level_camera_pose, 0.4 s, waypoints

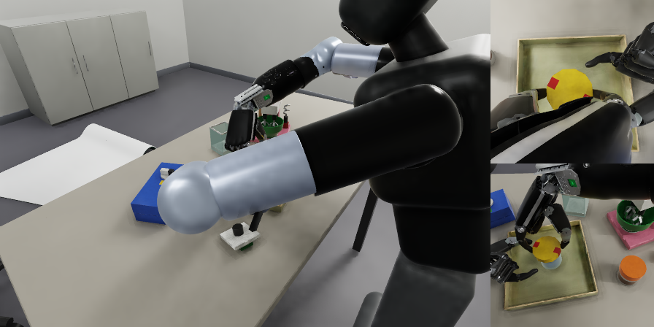R 31 431 658, 47 85 -25, -47 0 -88, 60, tips 1 5 146, -9 81 135, -10 40 76, -28 43 76, -45 48 72. L 26 448 618, 32 25 92, 95 -1 -33, 67, tips -21 -5 143, -11 75 131, 0 49 79, 16 48 69, 34 54 70. Camera 496, 0 56 83, 100 0 0
R508608414547585475453500412060t500500500i500500500m500500500r500500500l500500500 L506612405532525592595499467067t500500500i500500500m500500500r500500500l500500500

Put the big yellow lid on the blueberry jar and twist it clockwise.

R508609415547585475453500412016 L506612405532525591595499467065
